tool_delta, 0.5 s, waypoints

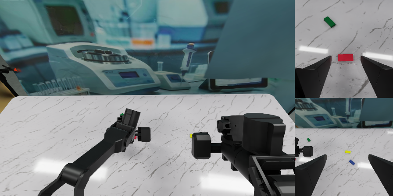R 200 418 243, -1 62 79, 100 1 1, 86. L -90 650 390, 0 81 58, 100 0 0, 61. Camera 704, -1 72 69, 100 2 0

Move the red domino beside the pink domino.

R500500500 L485501535501499498501
